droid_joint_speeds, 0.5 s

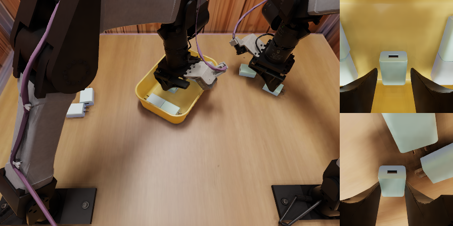R joints 9 111 76 -54 0 -44, 329 -282 24, 1 0 -100, 81 -59 1, 34. L joints -41 130 107 -66 10 82, 335 27 26, -10 -14 -99, -83 55 1, 49. Camera -59 40 504, 51 -1 -86, -2 -100 1

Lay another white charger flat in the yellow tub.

[0.00, 0.00, 0.00, 0.00, 0.00, 0.00, 0.75, 0.02, -0.01, 0.55, -0.52, -0.07, -0.54, 0.43]
